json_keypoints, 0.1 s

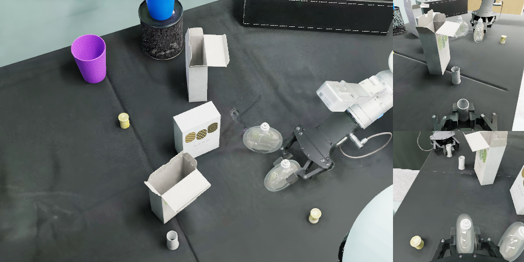R 416 -117 46, -15 85 -50, 99 17 0, 28. L 321 171 18, 52 -79 -34, -83 -55 0, 16. Camera 6 207 961, 50 -19 -85, -36 -93 0
{"right": {"points": [433.1, -219.0, 106.0, 391.9, -120.8, 45.8, 439.1, -112.7, 45.8]}, "left": {"points": [258.6, 265.2, 58.9, 305.4, 160.9, 18.2, 335.8, 180.9, 18.0]}}

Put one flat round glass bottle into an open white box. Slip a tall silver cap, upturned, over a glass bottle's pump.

{"right": {"points": [433.2, -219.5, 110.0, 405.7, -119.1, 49.5, 425.4, -115.7, 49.6]}, "left": {"points": [257.9, 264.6, 66.8, 311.9, 165.1, 25.7, 328.5, 176.2, 25.8]}}
